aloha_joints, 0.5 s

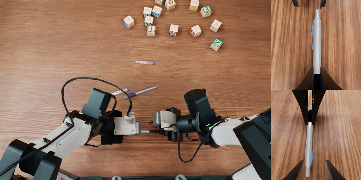R joints 28 98 19 27 -49 -45, 188 -11 32, 1 85 -53, 100 0 1, 26. L joints -24 84 26 -16 32 62, 179 78 20, 0 -58 -82, -100 -1 1, 10. Camera 30 54 898, 32 -1 -95, -1 -100 0
[-0.420, 1.468, 0.455, -0.285, 0.556, 1.082, 0.11, 0.494, 1.711, 0.337, 0.473, -0.852, -0.790, 0.28]

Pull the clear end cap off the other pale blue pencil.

[-0.424, 1.467, 0.449, -0.284, 0.539, 1.076, 0.08, 0.502, 1.728, 0.318, 0.476, -0.839, -0.774, 0.28]
